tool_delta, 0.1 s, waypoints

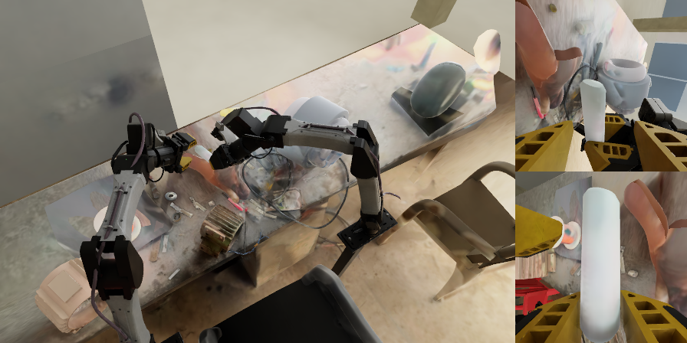R -115 815 592, -71 70 -2, 53 56 64, 30. L -196 775 612, 60 53 61, 34 -85 40, 55. Camera 1037, 1 82 57, 100 -2 0

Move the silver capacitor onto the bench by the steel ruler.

R499501502499500501490 L501486538503497500499
